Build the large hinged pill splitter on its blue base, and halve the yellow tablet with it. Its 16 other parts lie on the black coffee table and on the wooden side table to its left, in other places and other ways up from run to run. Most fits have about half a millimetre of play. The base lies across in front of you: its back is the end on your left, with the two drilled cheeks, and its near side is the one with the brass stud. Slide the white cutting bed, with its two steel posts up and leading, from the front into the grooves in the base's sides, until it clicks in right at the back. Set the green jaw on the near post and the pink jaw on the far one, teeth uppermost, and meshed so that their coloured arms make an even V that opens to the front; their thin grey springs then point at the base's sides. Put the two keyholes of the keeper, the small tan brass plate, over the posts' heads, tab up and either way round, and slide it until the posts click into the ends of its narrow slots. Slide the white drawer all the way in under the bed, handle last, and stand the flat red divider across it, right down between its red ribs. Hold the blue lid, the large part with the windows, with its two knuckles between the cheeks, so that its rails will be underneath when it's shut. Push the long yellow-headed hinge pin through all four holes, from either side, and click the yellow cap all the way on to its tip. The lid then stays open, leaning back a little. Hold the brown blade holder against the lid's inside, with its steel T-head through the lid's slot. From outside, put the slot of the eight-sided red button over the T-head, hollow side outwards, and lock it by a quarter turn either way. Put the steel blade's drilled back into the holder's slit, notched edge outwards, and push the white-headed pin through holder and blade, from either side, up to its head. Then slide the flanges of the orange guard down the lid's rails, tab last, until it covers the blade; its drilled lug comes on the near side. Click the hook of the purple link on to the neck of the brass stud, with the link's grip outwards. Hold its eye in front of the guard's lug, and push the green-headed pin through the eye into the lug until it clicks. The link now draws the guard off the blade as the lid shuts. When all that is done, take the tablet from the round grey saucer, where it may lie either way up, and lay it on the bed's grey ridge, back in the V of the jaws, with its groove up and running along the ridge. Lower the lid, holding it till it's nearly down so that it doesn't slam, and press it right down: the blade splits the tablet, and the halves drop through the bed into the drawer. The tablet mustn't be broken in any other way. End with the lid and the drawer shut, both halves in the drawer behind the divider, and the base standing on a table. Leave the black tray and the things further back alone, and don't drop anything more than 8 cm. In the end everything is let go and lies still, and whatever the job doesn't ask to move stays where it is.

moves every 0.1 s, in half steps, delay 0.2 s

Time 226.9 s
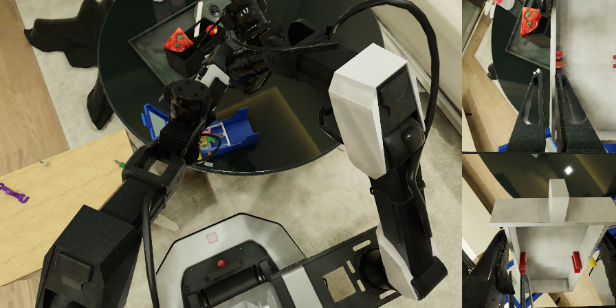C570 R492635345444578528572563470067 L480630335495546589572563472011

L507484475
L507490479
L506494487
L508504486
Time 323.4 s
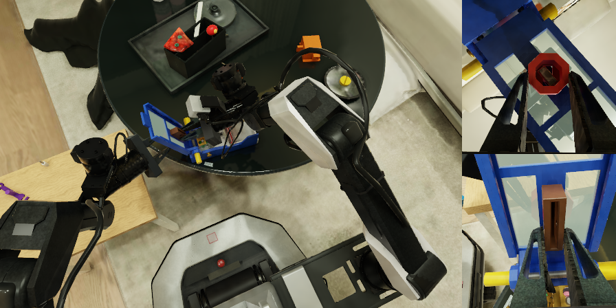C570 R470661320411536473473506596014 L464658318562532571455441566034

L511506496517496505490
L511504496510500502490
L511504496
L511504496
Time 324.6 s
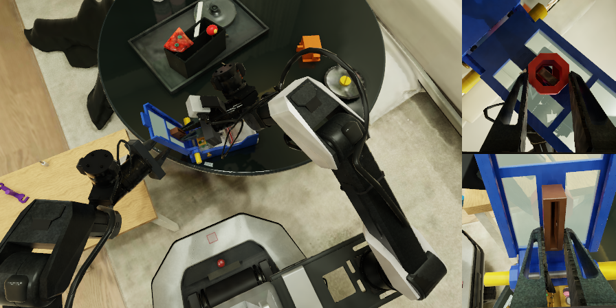C570 R470661320411536473473506596014 L465658317558525577454431557039

L479508504498496499508
L481508498
L481508494497498501500
L480508496476506496500
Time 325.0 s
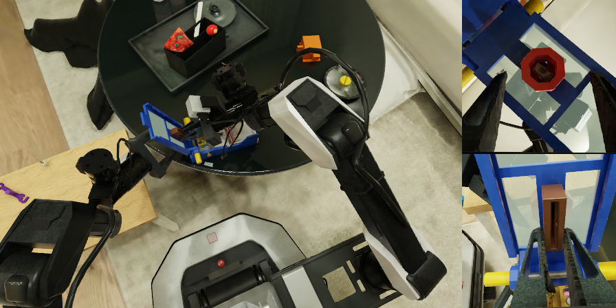C570 R470661320411536473473506596014 L465657318559523577454430555071

L483508499456512487500
L479490508454514486500
L480486511456516487500
L481496509452514485500
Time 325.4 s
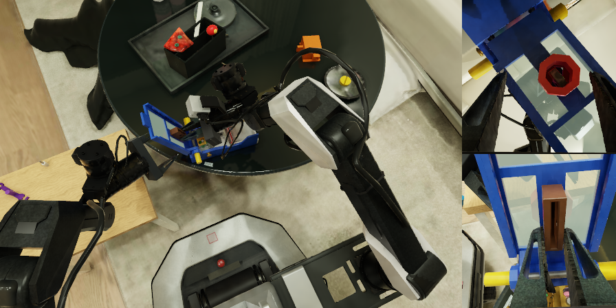C570 R470661320411536473473506596014 L465659316568536563457450575071

L482504507450514484500
L482508507449516486500
L480514506449516486500
L482510507467508490500
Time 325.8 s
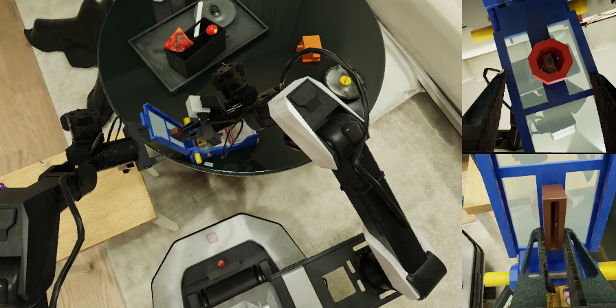C570 R470661320411536473473506596014 L465657317580545540465481592071

L482508505485500495500
L484508502494498499500
L487508499
L487506501
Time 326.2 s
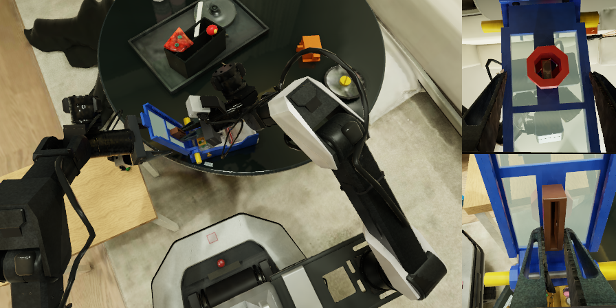C570 R470661320411536473473506596014 L464657318583547530469494595071

L486510498
L486512496
L490508498
L494504499
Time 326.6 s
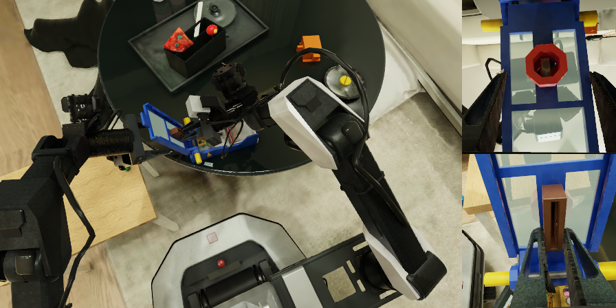C570 R470661320411536473473506596014 L463657318583547530468494595071

hold
hold
hold
hold
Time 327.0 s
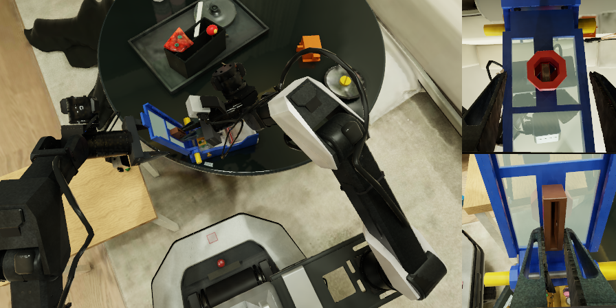C570 R470661320411536473473506596014 L462658317583547530468496595071

hold
L506500501
L512504499497502501500
L516504498
L519506497
L514504498
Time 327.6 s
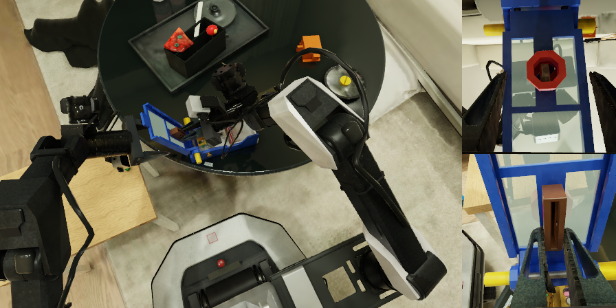C570 R470661320411536473473506596014 L463658318583547530468497595071

L506502496
hold
hold
L502500501498500499460
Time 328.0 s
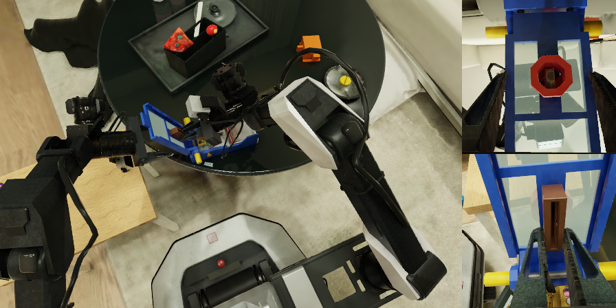C570 R470661320411536473473506596014 L465659317583548529469497595071

L502500501498500499460
L502498501500500500464
L503500499500500500483
L503500499498500499488
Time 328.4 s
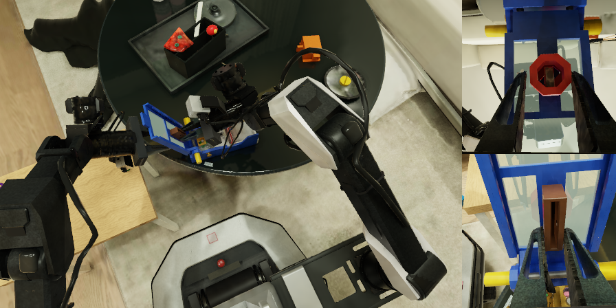C570 R470661320411536473473506596014 L464659318583548529469497595036

L501502498498502499488
L501502498498502499488
hold
hold
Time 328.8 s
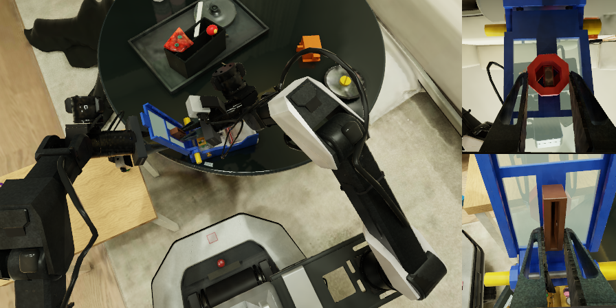C570 R470661320411536473473506596014 L464658317583548529469497595034

hold
hold
hold
hold
hold
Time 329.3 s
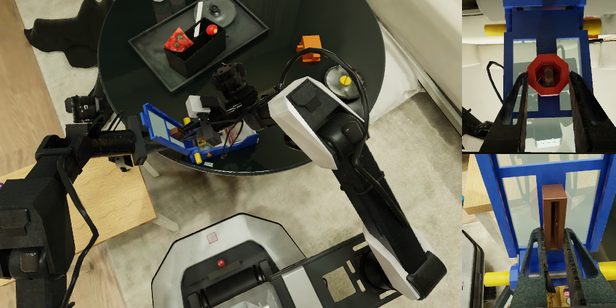C570 R470661320411536473473506596014 L464659318583547529469498595034

L502498501504498502490
L502496501509496504490
L503494499511496505490
L503494499509498504490
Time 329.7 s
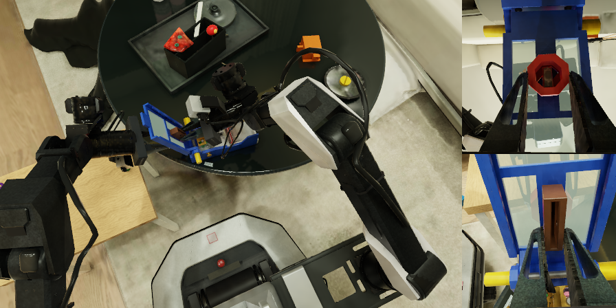C570 R470661320411536473473506596014 L464659318583547530468495595034

L503494499509498504490
L502494501511498505490
L503494499511496505490
L503494499512496503490
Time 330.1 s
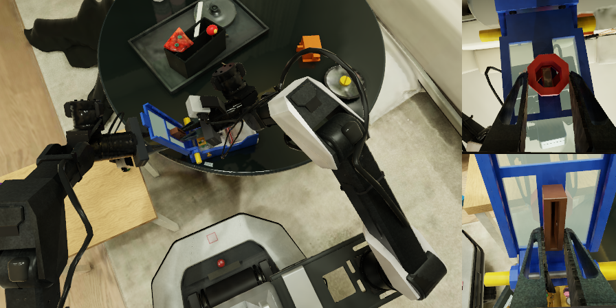C570 R470661320411536473473506596014 L464659318581547535467488594034

L503494499512496503490
L503496499510496502490
L503496499511496505490
L503496499513496506490
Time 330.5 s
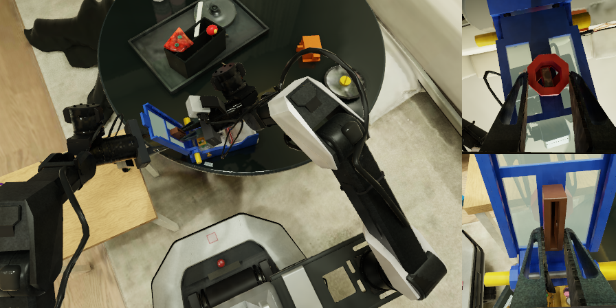C570 R470661320411536473473506596014 L464659318579546540464481591034

L503496499511494505490
L503496499512494503490
L503496499514496504490
L504496500513496506490
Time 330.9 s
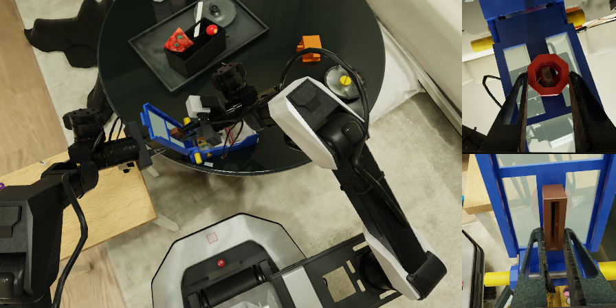C570 R470661320411536473473506596014 L464659318576545546462473588034

L503496499513494506490
L503496499514494504490
L504496500514494504490
L503496499514494504490
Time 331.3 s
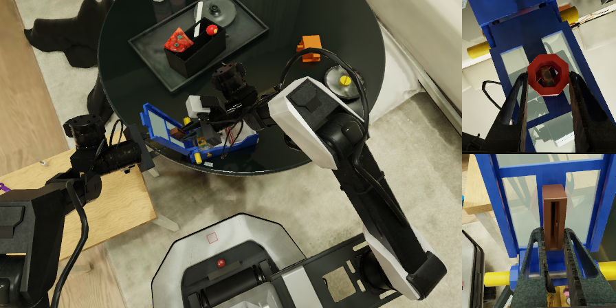C570 R470661320411536473473506596014 L464659318574542553460464584034

L503496499513494506490
L504496500515494505490
L504498500515494505490
L503502497515494506490
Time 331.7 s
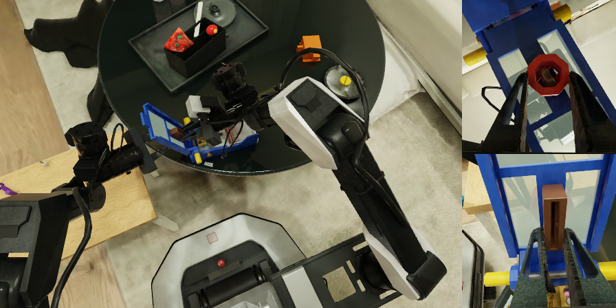C570 R470661320411536473473506596014 L464659318570539560458455579034

L503502497515494506490
L503500499515494505490
L503500499514496504490
L503502497514496504490
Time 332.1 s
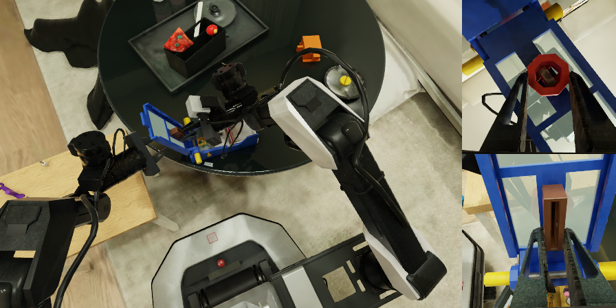C570 R470661320411536473473506596014 L464659318566535567456446572034

L503500497515494505490
L505500498515494505490
L505500498515494505490
L503500497515494505490
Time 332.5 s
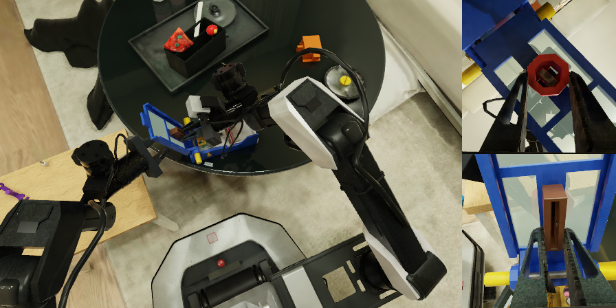C570 R470661320411536473473506596014 L464659318561529573456436562034

L503502497509496504490
L503502497
hold
hold
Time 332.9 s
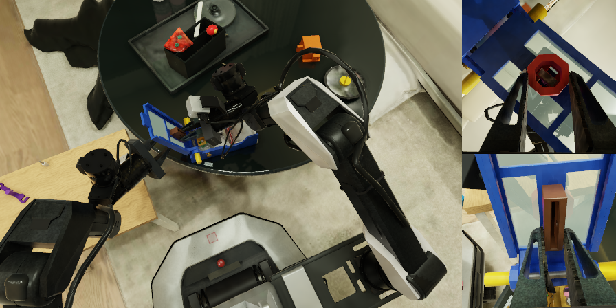C570 R470661320411536473473506596014 L464659318558525577455430556034

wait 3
R505500504498500499514 L502496501500500500516
R508500508498500499514 L500494504500500500516
R507500510500500500510 L485490489500498500511
R508498512 L464482477
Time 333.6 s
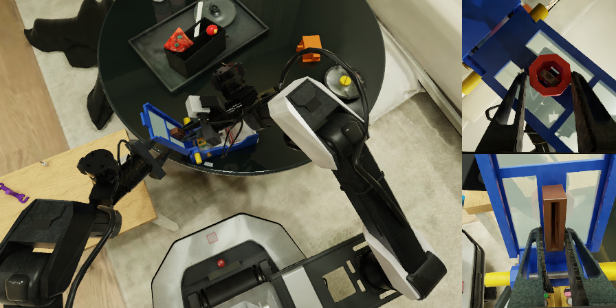C570 R470661319411536472473507596021 L465659317558526577455431557042

R508498512 L459482469
R508498512 L460478471
R508498512 L473480486
R518492514 L483480499506498501500
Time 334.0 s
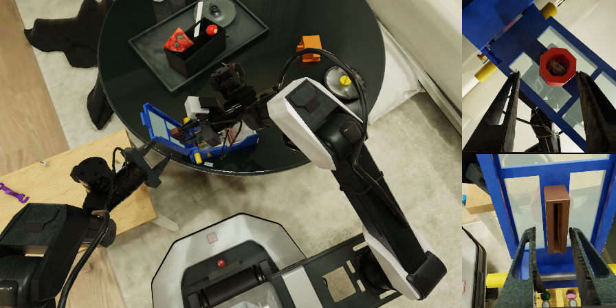C570 R470661319411537471472507596026 L462660312559528576456432559049

R524486511 L487484505
R526486511 L489486506
R518486508 L489486506
R516490507 L489486506
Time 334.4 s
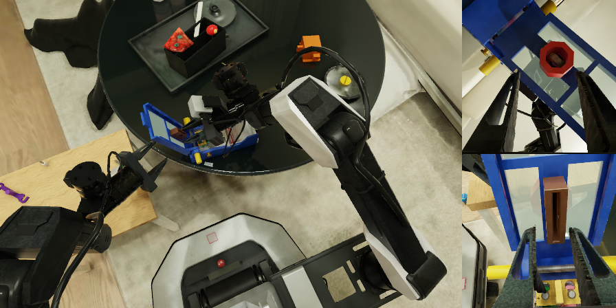C570 R472661320412537471472507596026 L461659310559527576456432558049

R517492505 L491488505
R519492506 L496492505
R518490508 L497496503
R516492507
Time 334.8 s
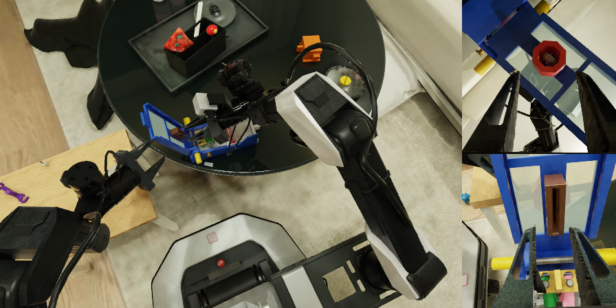C570 R475659320411537471472507596026 L459657311558526577455431557049

R511494505
R507496503
R505498504
R505498504
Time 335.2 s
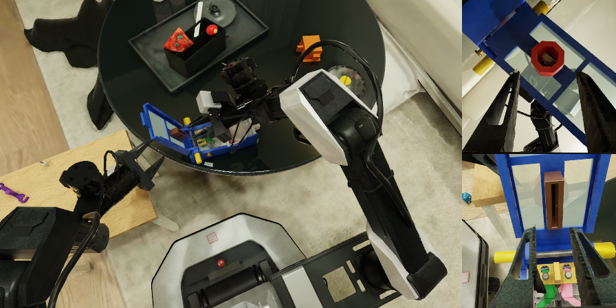C570 R477658321411536471472507596026 L459657311558526577455431557049

R505498504
R503498503
hold
hold
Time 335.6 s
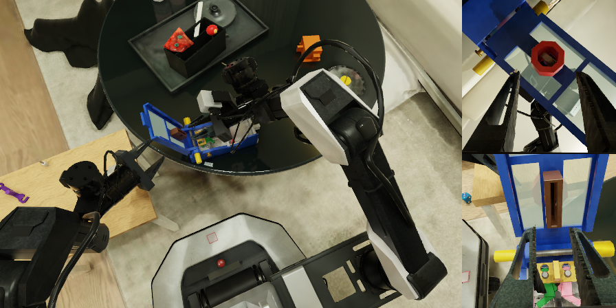C570 R477658321411536472472507596026 L459657311558526577455431557049

hold
R520496524497512492531 L475500502504496515500
R537490549496524485531 L451498502508492532500
R573490578492538473518 L411490498510488552500
R598494589489548465500 L389486490509488568500
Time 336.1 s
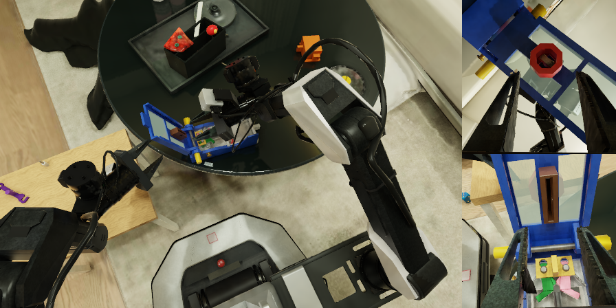C570 R479658324411539475477509597047 L456657311555528578461426554049

R616496589488552464500 L376484480504490574500
R623496579488550464500 L380484471502494575500
R629502564486548463500 L386486456495500575500
R631506554485546465500 L389488444489502574500
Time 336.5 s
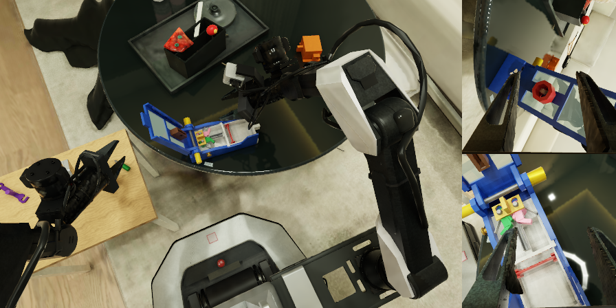C570 R499659340420560499513519597057 L435656309532545583501412547049

R636510543485546465500 L394488433484506571500
R640514536485546465500 L400486425480510570500
R641516519483544464500 L407486415473514567500
R641518508480542465500 L412488406469518565500
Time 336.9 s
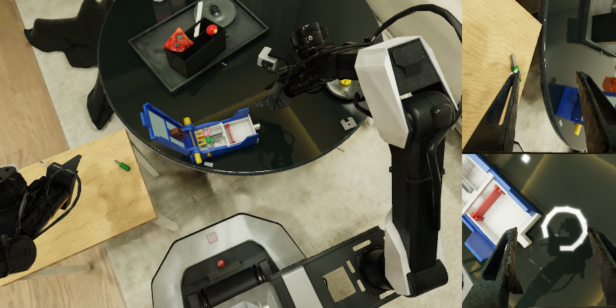C570 R526662349441580514548521585057 L413654297506562578550430551049

R642520495480540465500 L421486397464522561500
R641522488480540465500 L426486391460524556500
R640526475478538466500 L446486410466520542500
R638530465473536466500 L464490429474514528500
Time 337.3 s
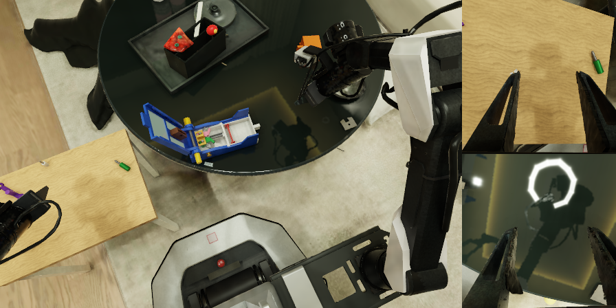C570 R555666350468594515575515564057 L396651278484576563583476550049

R632532460475536467500 L485498460485506513500
R624530461477532468500 L498500486
R575534474487520481500
R531538490494508493500
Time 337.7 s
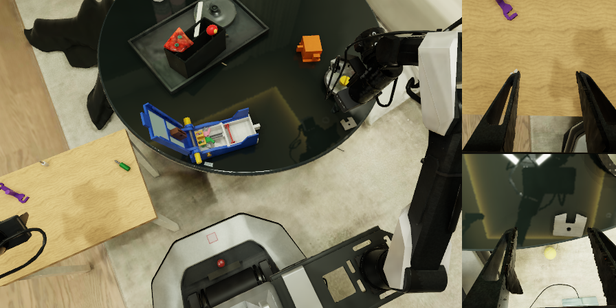C570 R582671343495600505591503542057 L389649267476581553590499543049

R505526498
R501512498
R500504500
hold
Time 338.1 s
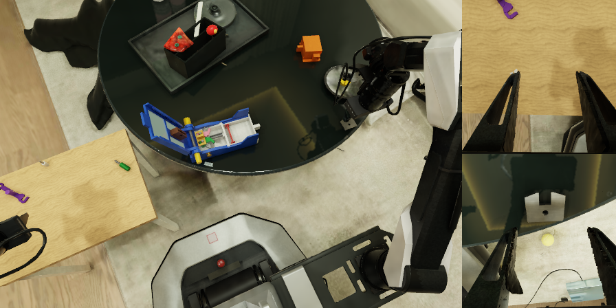C570 R589676340500600500594500535057 L389650267475581553590499544049

hold
hold
hold
hold
hold
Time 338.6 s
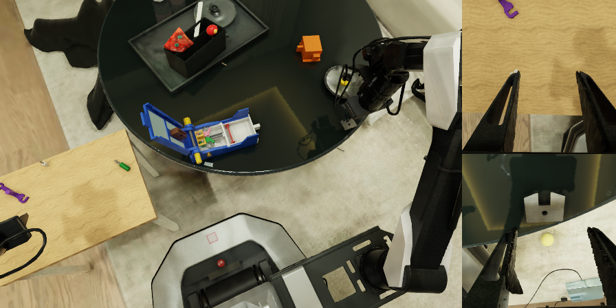C570 R589676340501600500593499536057 L389650267475582552590499544049

hold
R496506500
R493510501499498502500
R491514500499496502500
R494510499
R494510499
R496514500501498503500
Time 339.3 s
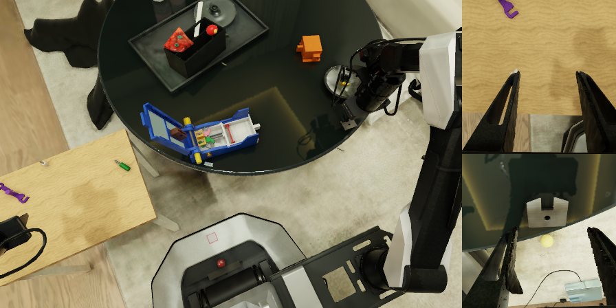C570 R588677341501600500593499536057 L389650267475582552590499544049

R498514499
R499514497
R498514499499498502500
R496514498
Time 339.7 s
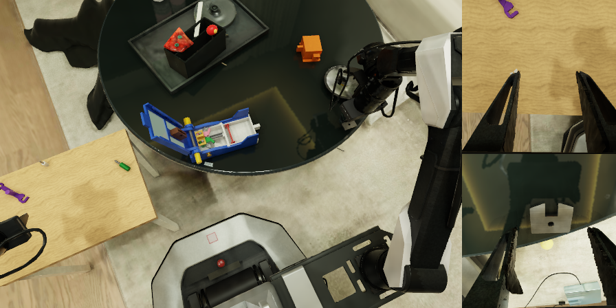C570 R588680341500600501593499538057 L389650267475582552590499544049

R496514498
R496514498501498503500
R496514500
R496514498
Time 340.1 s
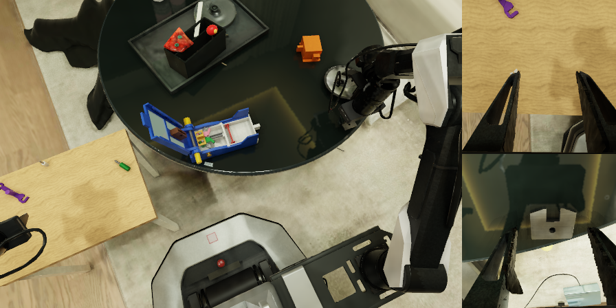C570 R587682341500600501592500538057 L389650267475582552590499544049

R498516499
R498512499
R499512497
R498512499
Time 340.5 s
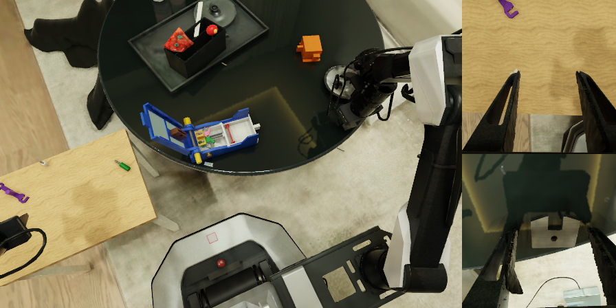C570 R587685341500600502592500539057 L389650267475582552590499544049

R498510499
R500500500
hold
hold
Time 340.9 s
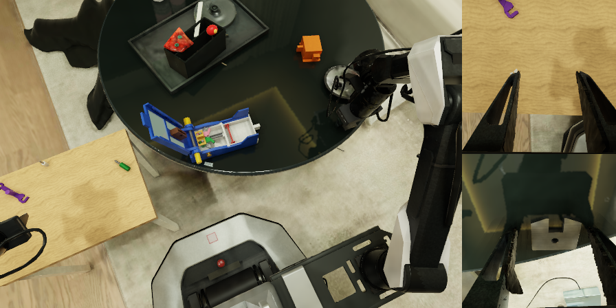C570 R587685341500600502592500539057 L389650267475582552590499544049

hold
R500502500500500500470
R499502502500500500470
R498502499500500500482
R500502500500500500488
R500500500500500500488
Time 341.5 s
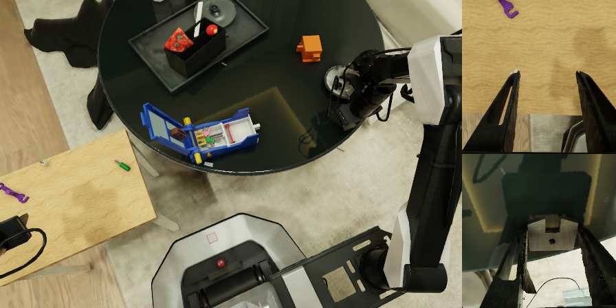C570 R587685341500600502592500539040 L389650267475582552590499544049

R500500500500500500488
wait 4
R501488498
R502474496
R480464496500518500490
R461458500503536499490
R431468498503552499490
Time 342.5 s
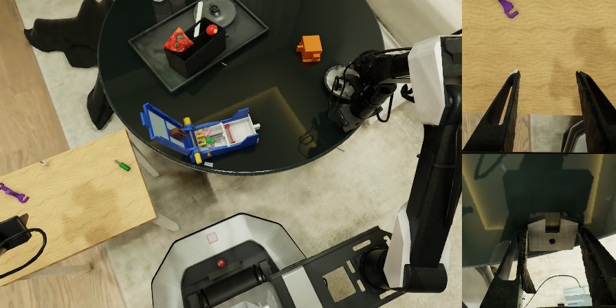C570 R587684339499600499593501536040 L389650267475582552590499544049

R413480488503564499490
R404488479500568500490
R405488473500570500490
R408488470503570499490
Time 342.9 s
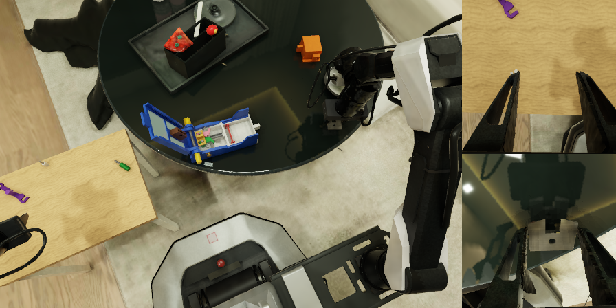C570 R573681338499600499600501492040 L389650267475582552590499544049

R408488466503570499490
R411488463502568501490
R415488460502568501490
R417488455502570501490
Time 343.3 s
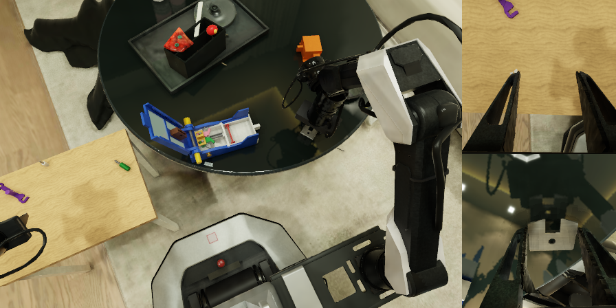C570 R553680330500600499576500434040 L389650267475582552590499544049

R419490451502570501490
R426494450502566501490
R432498450502560501490
R461514470501532498490
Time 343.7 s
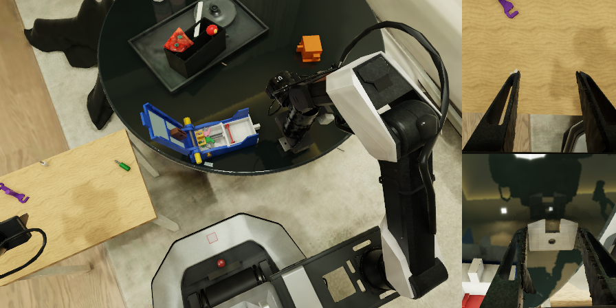C570 R539679322499600499536499407040 L389650267475582552590499544049

R488528488
R502520501
R507510499
R503498503
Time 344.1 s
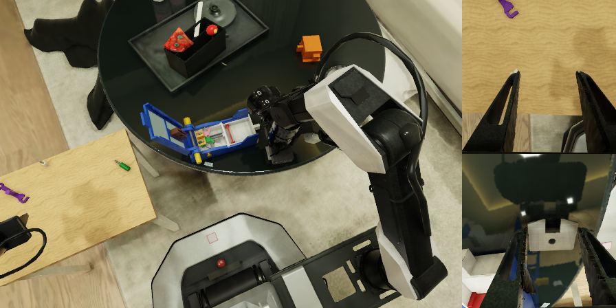C570 R531682316499600500517500401040 L389650267475582552590499544049

R502494505
R502494505
R502494505
R501494503
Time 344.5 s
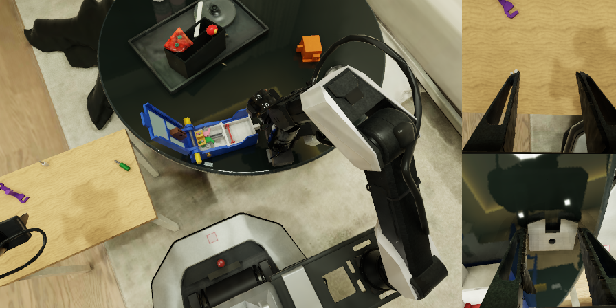C570 R532684316500600498517498401040 L389650267475582552590499544049

hold
hold
hold
hold
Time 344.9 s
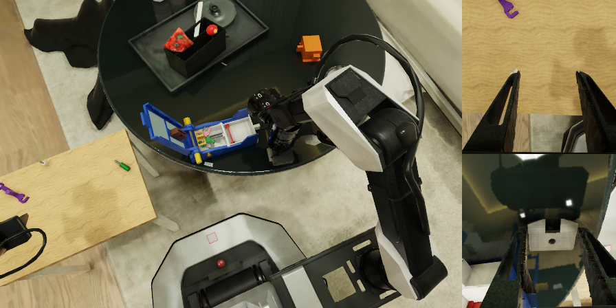C570 R532683316500600499516499401040 L389650267475582552590499544049

R502506501
R505510502
R505514502
R506516501
R504516500
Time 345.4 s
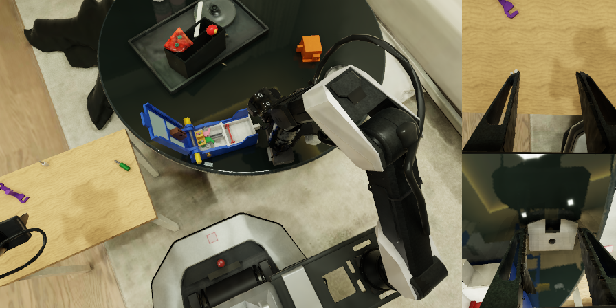C570 R532684317499600500516500401040 L389650267475582552590499544049

R503518499
R502516501
R500500500
hold
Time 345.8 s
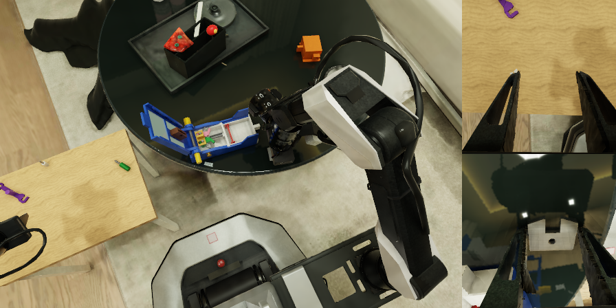C570 R533685317499600501515501401040 L389650267475582552590499544049

hold
hold
R498498504502500501490
R497494507
R498496505
R498498504
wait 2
R500500500500500500514
